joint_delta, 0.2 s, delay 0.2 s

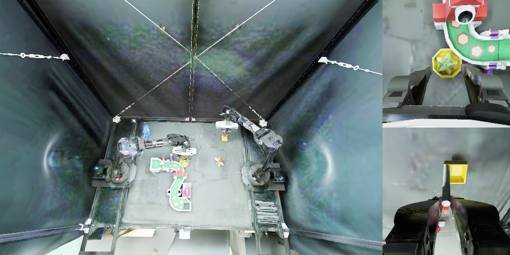R joints -59 15 9 11 81 28, 273 -252 94, -32 1 -95, 1 -100 -1, 6. L joints 19 25 -5 -14 73 -66, 93 36 79, -25 1 -97, 2 100 0, 50. Camera -234 9 1226, 45 -1 -90, 2 -100 2

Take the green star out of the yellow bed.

R501505502497491505494 L500500500500500500501
